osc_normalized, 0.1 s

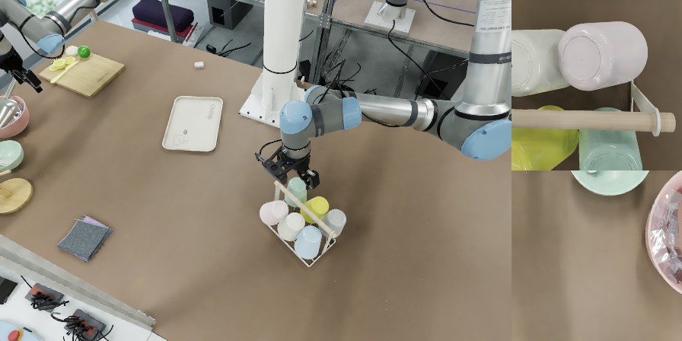R 495 -807 213, -6 -5 -100, -6 -100 6, 88. L 446 247 182, -9 11 -99, -40 -91 -7, 88. Camera 977 342 1028, -50 -23 -83, -41 91 0

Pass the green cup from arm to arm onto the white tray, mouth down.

[0.000, 0.000, 0.000, 0.000, 0.000, 0.000, -1.00, 0.002, 0.001, -0.013, 0.000, 0.000, 0.000, -1.00]
